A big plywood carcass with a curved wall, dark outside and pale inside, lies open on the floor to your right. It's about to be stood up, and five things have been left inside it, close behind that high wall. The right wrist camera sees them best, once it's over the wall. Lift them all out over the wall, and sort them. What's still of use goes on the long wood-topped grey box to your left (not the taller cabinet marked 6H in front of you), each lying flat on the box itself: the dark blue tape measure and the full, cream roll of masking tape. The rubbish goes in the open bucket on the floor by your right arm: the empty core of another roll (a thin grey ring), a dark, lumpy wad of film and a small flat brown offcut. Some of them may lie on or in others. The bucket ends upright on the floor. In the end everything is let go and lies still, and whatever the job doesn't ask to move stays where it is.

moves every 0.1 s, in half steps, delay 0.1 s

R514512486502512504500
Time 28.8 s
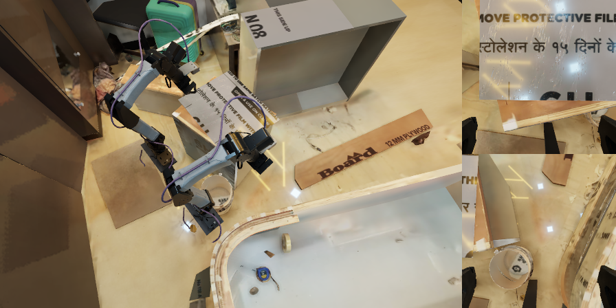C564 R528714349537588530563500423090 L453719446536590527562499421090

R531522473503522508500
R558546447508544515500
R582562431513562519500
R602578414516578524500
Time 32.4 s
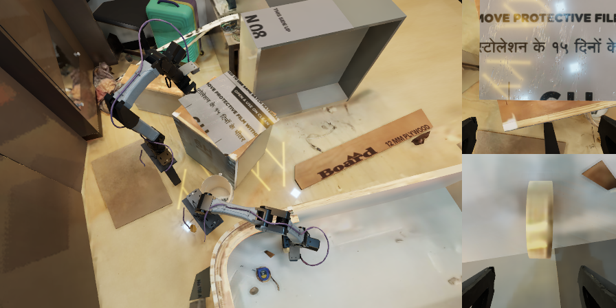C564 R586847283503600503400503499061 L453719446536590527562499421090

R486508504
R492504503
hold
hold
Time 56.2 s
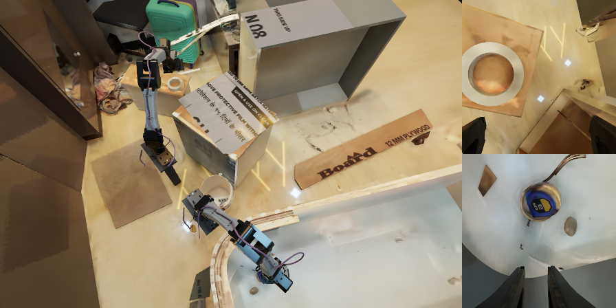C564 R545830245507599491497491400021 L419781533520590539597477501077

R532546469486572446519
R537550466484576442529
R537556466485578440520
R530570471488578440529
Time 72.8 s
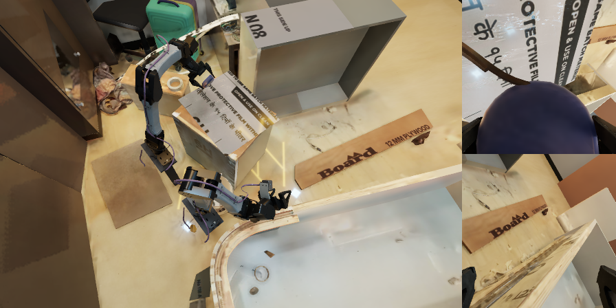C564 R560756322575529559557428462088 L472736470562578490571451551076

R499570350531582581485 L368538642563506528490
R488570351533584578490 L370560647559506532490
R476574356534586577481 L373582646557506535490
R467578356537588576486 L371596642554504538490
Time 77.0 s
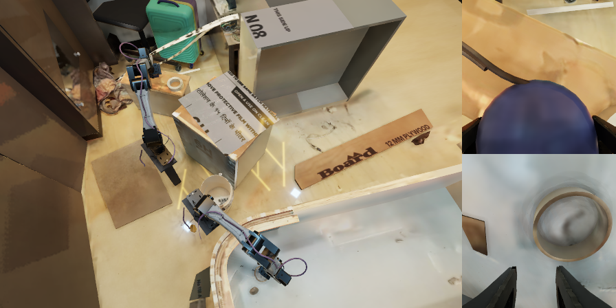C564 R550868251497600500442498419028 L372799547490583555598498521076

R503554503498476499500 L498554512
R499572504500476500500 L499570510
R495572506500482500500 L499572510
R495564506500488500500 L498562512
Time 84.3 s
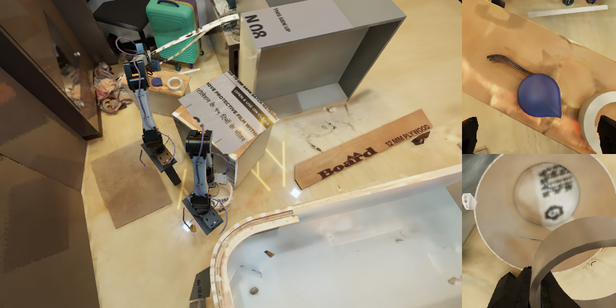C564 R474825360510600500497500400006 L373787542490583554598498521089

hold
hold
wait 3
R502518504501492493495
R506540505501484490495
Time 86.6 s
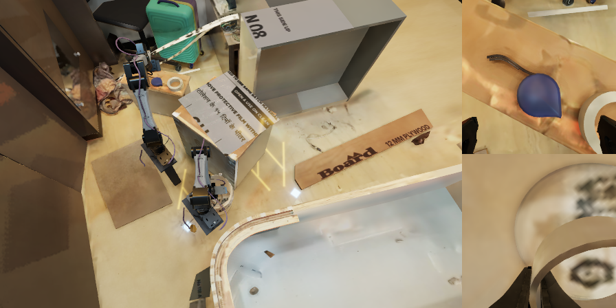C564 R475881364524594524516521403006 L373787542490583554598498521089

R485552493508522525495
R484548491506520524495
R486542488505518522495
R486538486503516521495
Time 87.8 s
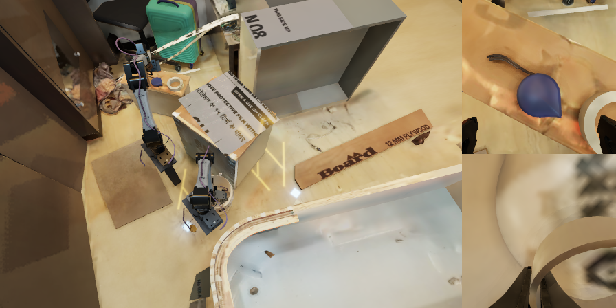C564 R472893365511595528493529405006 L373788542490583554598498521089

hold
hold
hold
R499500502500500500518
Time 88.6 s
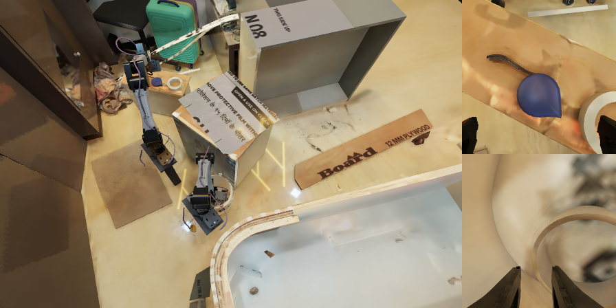C564 R472893364511595528493529405022 L373788542490583554598498521089

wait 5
R503484508500494494500
R508466515499486486500
R513446516497480479500
R516432524496474471500
R520424525496470468500
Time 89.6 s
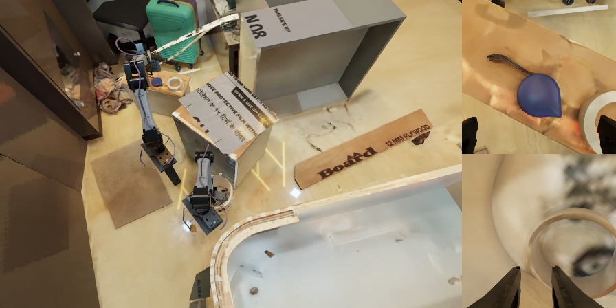C564 R472889362513596526498526404022 L373788542490583554598498521089

R524422515491470464500
R526416501486470464500
R525410495483472464500
R522398505482474472500
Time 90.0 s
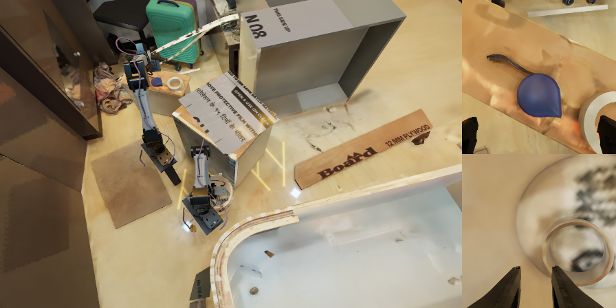C564 R474878363522594524515521403022 L373788542490583554598498521089

R517390517483478477500
R513374524482488487500
R509362523481494494500
R507352501478508505500
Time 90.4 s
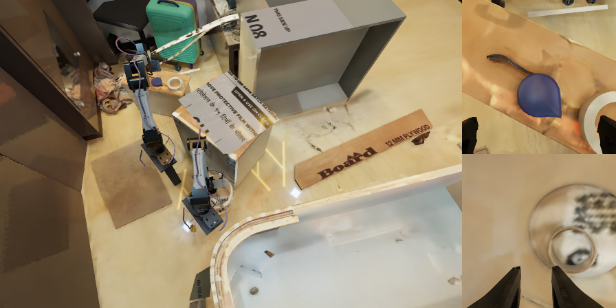C564 R475859367527594521524515404022 L373788542490583554598498521089

R507350477476520513500
R513354451474530515500
R520358433471536512500
R535360422472536499500
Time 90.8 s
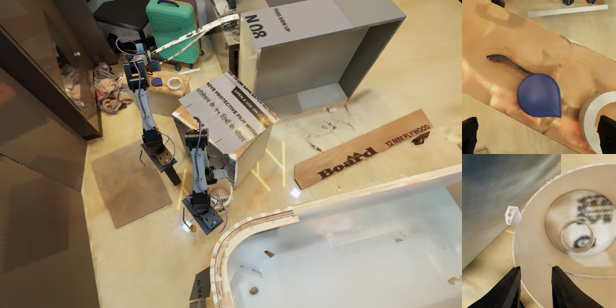C564 R476833372524596517514514402022 L373788542490583554598498521089

R551360412471538491500
R574360398469538481500
R595360376462540473500
R605372345454546480500
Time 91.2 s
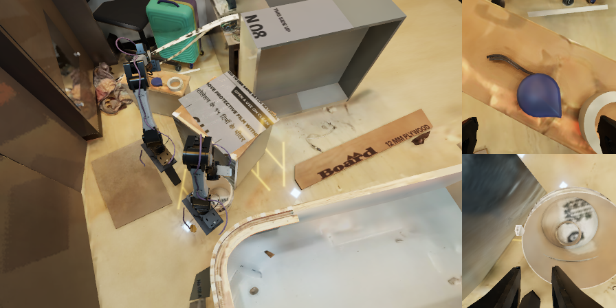C564 R485809368528595510494512401022 L373788542490583554598498521089

R605384324449548488500
R595402324452550504500
R580414335459546517500
R576422352472542521508
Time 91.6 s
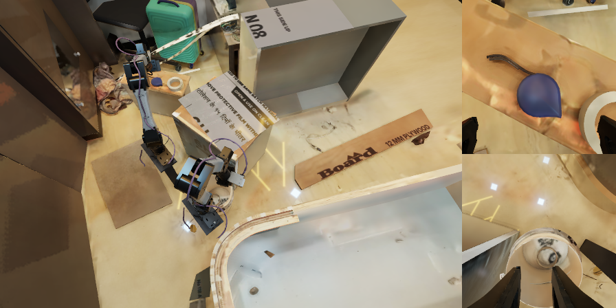C564 R504792347532594487460501408022 L373788542490583554598498521089

R576422368482540521508
R585420375493534515510
R597416380499532510506
R601428373499526507508
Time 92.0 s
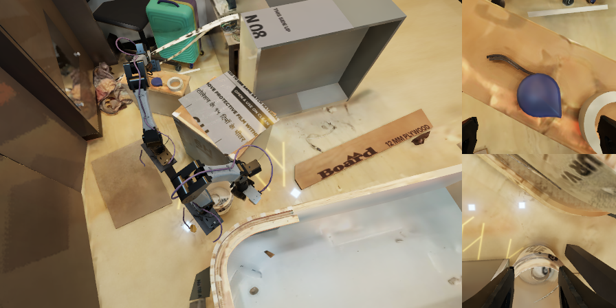C564 R522779326520594473432493427033 L373788542490583554598498521089

R599442369499522507505
R590474361501514511508
R588494354502510513506
R577536358508502515508
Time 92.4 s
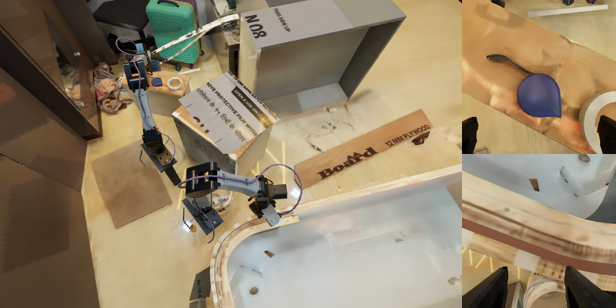C564 R540772302511595470417492444043 L373788542490583554598498521089

R573564365513496516505
R560602383518488516506
R557624396521482513500
R549644418525476508500
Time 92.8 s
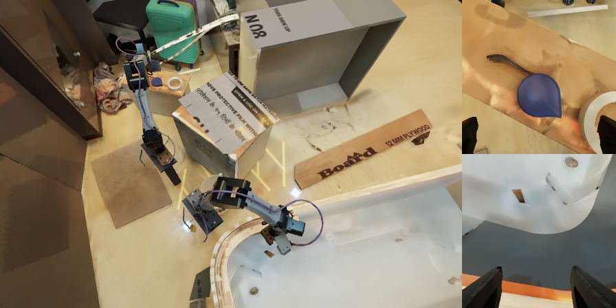C564 R549786279497597477415486449050 L373788542490583554598498521089

R546654434525472505500
R545662454523466498500
R546666468521462497500
R547668485518458491500
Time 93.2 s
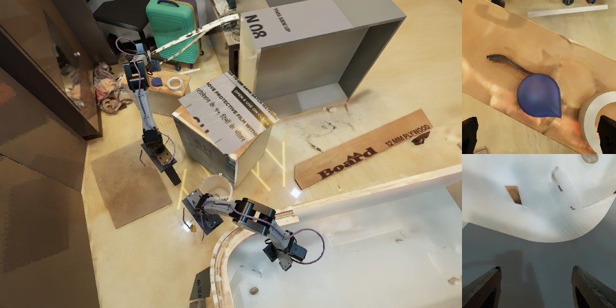C564 R552811269491599489420486442051 L373788542490583554598498521089

R552670492515456489500
R546668502510458488500
R543668508508460488500
R533644510506466490500
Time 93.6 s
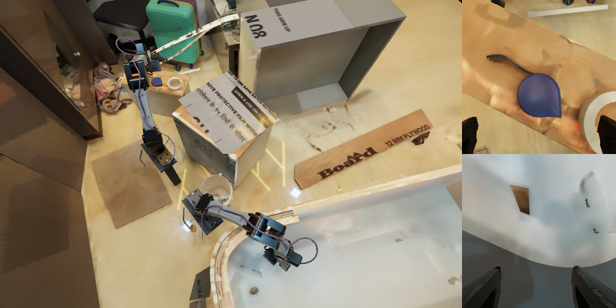C564 R555845268492600497433493426051 L373788542490583554598498521089

R529624509505474488500
R523582507502480491500
R523556504502486491500
R520526504501490493500
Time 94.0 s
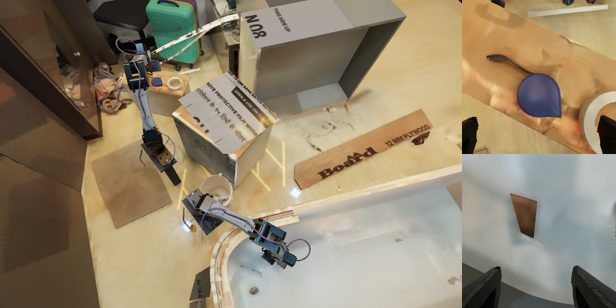C564 R556865269495600499440496420051 L373788542490583554598498521089

R519508503500492494500
R512500505501494496500
R509500505501494498500
R506500505503494500500
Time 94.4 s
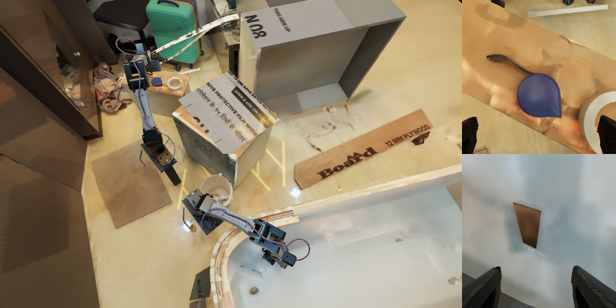C564 R558868268497600498442497419051 L373788542490583554598498521089

R505500507503494500500
R503500505
R498502509
R495502506
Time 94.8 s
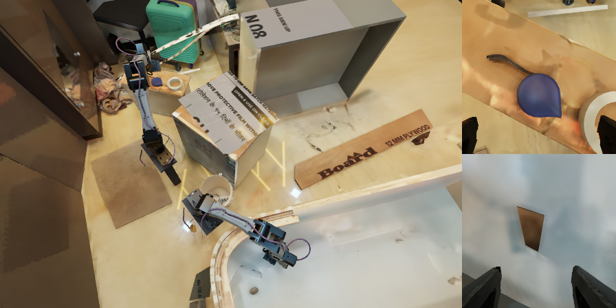C564 R559868268499600498443497418051 L373788542490583554598498521089

R496500505
R496500502
hold
hold
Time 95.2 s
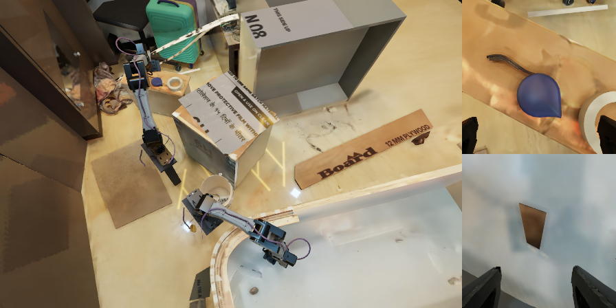C564 R559868269498600499444498417051 L373788542490583554598498521089

hold
hold
R503520503
R503538505
R503560508
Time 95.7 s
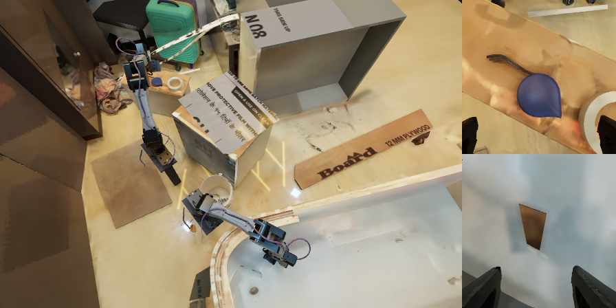C564 R559870269498600499444498417051 L373788542490583554598498521089

R498570512
R499566507
R500558503
R501542498
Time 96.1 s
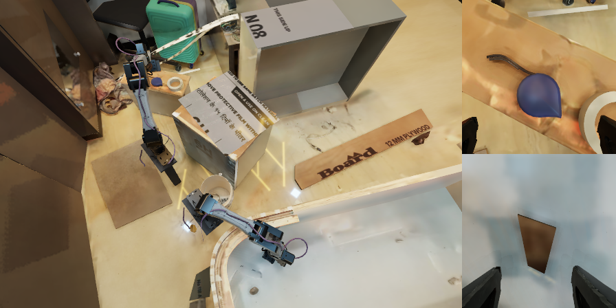C564 R559881270497600499445498416051 L373788542490583554598498521089

R504530498
R501522498
R501520498
R501512498
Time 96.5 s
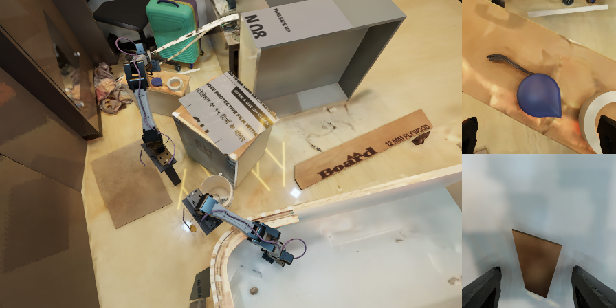C564 R559887270498600499445498416051 L373788542490583554598498521089

R499506502
R496508502
R497508500
R497508500
R500508500
R497506500
R496506502
R496506502
R496506502
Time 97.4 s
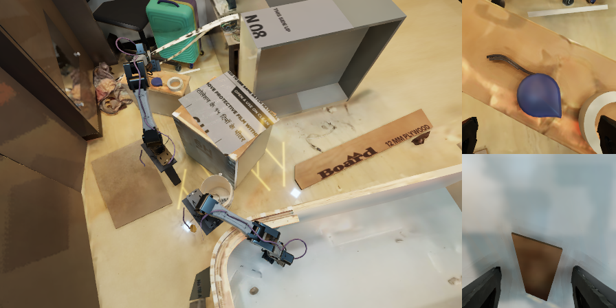C564 R559887270497600499445498417051 L373788542490583554598498521089

R496506502
R497506500
R496506502
R496506502498502499495
R496506502498502499495
R497506500498500499492
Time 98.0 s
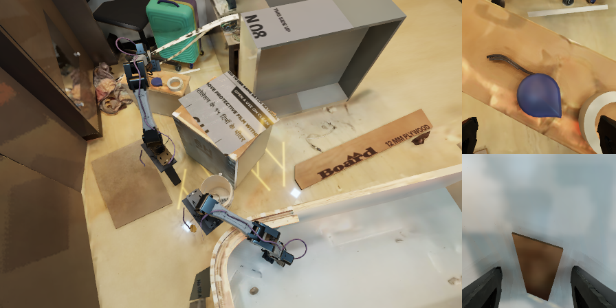C564 R559887270497600500444498417049 L373788542490583554598498521089

R494506500499500502492
R494506500499500502492
R493506502499500502492
R492506501499500502492
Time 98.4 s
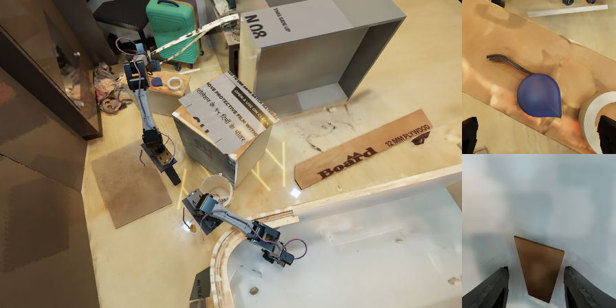C564 R560887270498600500444499417039 L373788542490583554598498521089

R490506502500500503492
R489506504500500503492
R489506504500498503492
R488506505502498504492
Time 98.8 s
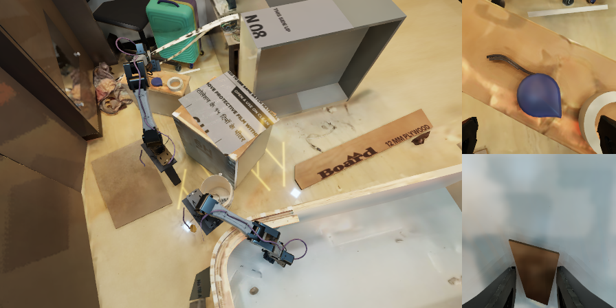C564 R560888270499600499444499417028 L373788542490583554598498521089

R486504504502498504492
R486504504502498504495
R485504505502500504495
R520454488497500497506
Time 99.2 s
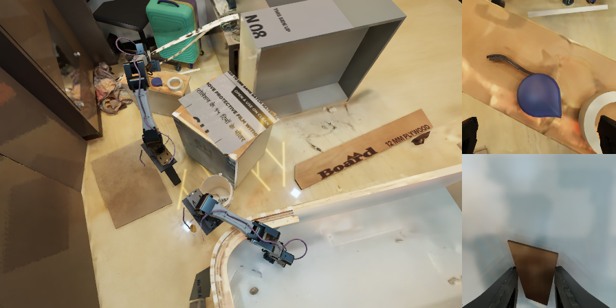C564 R560888270499600499444499417026 L373788542490583554598498521089

R553404472495500490500
R562354461493502489500
R589306445490504484500
R598272434484508481500
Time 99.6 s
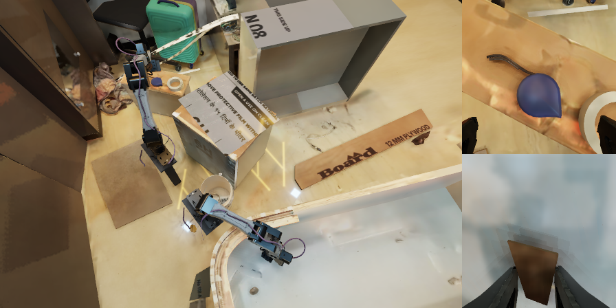C564 R557885272496600500444498417026 L373788542490583554598498521089

R586268434485512484500
R542282451488516492500
R503300469492518501500
R476304482492520506500
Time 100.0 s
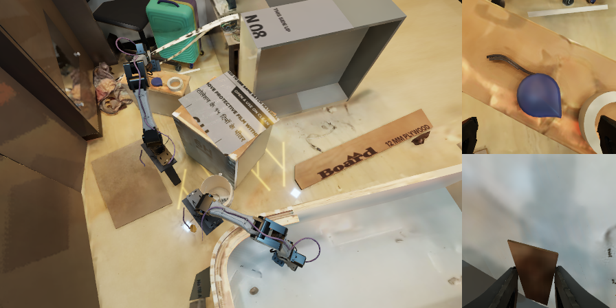C564 R568852265504600494440497420026 L373788542490583554598498521089

R470300485491520508500
R474282491486522504500
R478270495483522499500
R472266511478520495500
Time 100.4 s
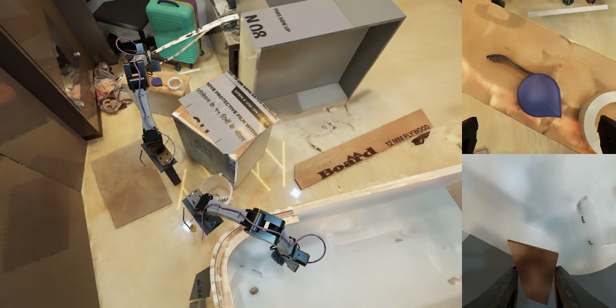C564 R563827265499600490433492426026 L373788542490583554598498521089

R469270527477518493500
R460280550477514491500
R451290563475512489500
R434308580475510486500
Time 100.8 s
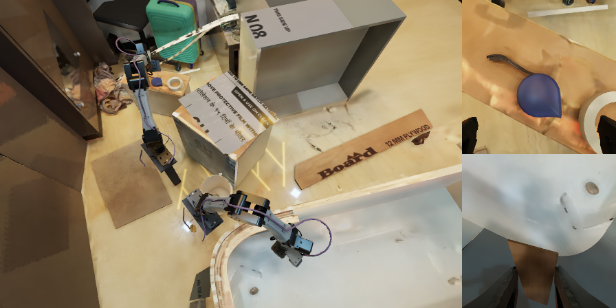C564 R559795271504598480428488432026 L373788542490583554598498521089

R426322590476510482500
R415356609479506482500
R407384621480502480500
R396436632488496487500
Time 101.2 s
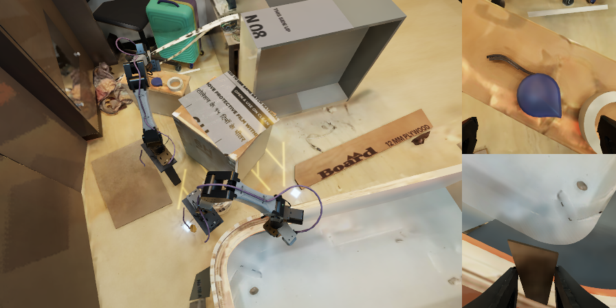C564 R550772289513595470428488432026 L373788542490583554598498521089

R390472635492492491500
R382514626494490500500
R382540617498488506500
R379554602496484507500
